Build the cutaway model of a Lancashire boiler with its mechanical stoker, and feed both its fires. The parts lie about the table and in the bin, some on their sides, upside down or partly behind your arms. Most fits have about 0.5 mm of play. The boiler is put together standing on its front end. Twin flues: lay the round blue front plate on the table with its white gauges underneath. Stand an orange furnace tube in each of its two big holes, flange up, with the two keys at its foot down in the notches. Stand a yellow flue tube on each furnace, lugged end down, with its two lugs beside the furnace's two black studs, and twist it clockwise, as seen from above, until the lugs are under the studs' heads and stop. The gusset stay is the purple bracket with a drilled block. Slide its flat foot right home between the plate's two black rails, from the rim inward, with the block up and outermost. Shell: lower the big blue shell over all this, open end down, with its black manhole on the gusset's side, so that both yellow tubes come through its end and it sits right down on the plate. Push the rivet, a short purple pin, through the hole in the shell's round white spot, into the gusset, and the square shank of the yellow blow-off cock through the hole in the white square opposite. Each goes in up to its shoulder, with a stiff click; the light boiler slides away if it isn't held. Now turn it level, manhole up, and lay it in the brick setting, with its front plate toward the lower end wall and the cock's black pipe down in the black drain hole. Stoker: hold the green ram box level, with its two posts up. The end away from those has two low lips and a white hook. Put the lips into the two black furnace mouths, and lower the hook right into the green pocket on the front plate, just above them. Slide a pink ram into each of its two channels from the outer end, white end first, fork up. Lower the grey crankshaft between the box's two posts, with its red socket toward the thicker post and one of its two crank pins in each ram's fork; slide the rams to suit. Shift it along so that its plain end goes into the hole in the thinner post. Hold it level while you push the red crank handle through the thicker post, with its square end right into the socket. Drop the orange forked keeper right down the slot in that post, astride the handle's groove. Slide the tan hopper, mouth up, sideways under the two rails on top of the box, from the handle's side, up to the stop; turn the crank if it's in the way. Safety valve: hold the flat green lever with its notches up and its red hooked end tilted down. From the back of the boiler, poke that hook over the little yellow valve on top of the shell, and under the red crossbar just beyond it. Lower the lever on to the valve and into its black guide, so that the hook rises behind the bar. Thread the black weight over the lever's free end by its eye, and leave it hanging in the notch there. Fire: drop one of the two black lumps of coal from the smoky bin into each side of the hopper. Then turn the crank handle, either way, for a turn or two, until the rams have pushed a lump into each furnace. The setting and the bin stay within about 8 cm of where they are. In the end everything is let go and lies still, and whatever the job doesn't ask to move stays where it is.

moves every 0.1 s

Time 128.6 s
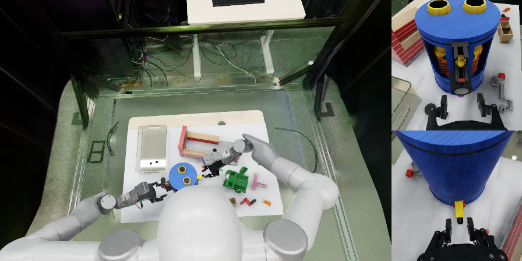C564 R508794324435570472462501592025e600712287 L457786303580549534539500408050e377692240

R499498501 L502478501
L503487501
L501495501
hold
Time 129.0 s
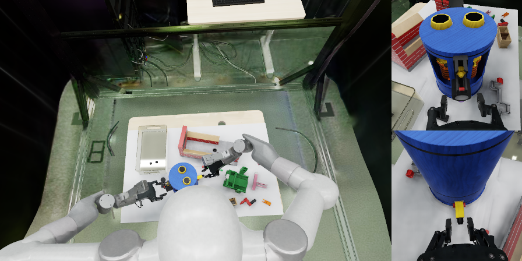C564 R508794324435570472462501592025e600712287 L458782303580549534539500408050e377690238

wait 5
L505504502
L510507504
L511507504
L509506502
